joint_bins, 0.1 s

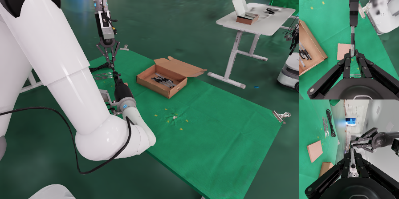R joints 35 -60 -34 52 -21 -68 -144, 342 27 173, 48 88 -1, 0 1 100, 8. L joints -128 67 97 -53 65 87 -2, 385 102 180, -16 -30 -94, -87 49 0, 14. Camera -136 -627 663, 58 52 -63, 67 -74 0

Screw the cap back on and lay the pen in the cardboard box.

131 129 119 124 138 126 167 0 128 128 128 128 128 128 128 0
